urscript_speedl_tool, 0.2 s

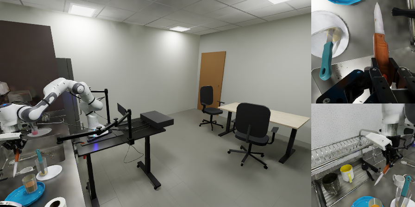R -962 590 884, -4 100 3, -94 -3 -34, 22. Camera 984, 0 26 97, 100 0 0

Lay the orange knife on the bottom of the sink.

speedl(in_tool([-0.172, 0.053, 0.086, 0.13, 0.75, -0.61]), a=5)
rq_move(254)
